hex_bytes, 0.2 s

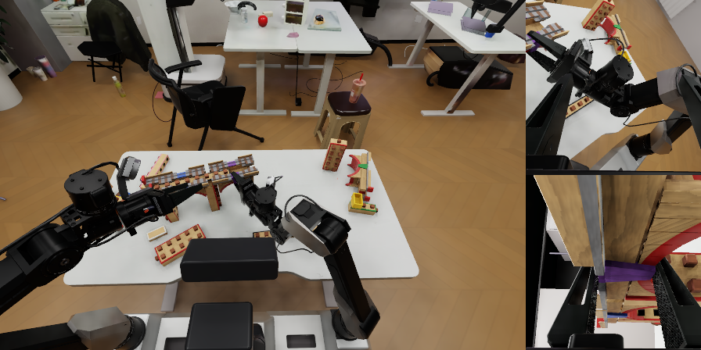R -89 638 496, -61 0 79, 1 100 1, 38. L -160 434 312, 73 19 65, 60 -63 -49, 83. Camera 804, 1 78 63, 100 -1 0

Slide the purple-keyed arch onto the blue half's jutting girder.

7D97FF804800800800FFF8008008008008008001D5
